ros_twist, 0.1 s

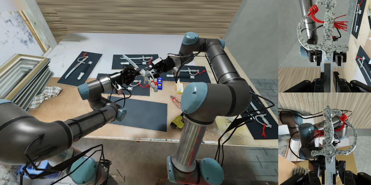R 435 11 443, -50 87 0, 0 0 100, 43. L 447 53 444, 50 -86 0, 0 0 -100, 21. Camera -114 61 956, 63 -2 -78, 0 -100 2

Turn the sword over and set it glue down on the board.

right_twist: {linear: {x: -0.005, y: 0.012, z: 0.002}, angular: {x: 0.00, y: 0.00, z: 0.00}}
right_gripper: {position: 0.044}
left_twist: {linear: {x: 0.000, y: 0.000, z: 0.000}, angular: {x: 0.00, y: 0.00, z: 0.00}}
left_gripper: {position: 0.000}
